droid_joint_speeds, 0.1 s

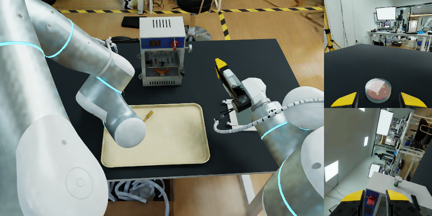R joints -88 89 -26 131 116 54 -56, 763 -195 217, 92 35 16, 23 -19 -95, 32. L joints 138 32 7 112 150 13 126, 806 262 15, 81 45 -38, 48 -87 0, 59. Camera 76 26 857, 62 -3 -79, -4 -100 1

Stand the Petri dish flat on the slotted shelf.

[0.00, 0.00, 0.00, 0.00, 0.00, 0.00, 0.00, 0.77, 0.00, -0.01, 0.03, -0.05, 0.01, 0.05, 0.00, 0.58]
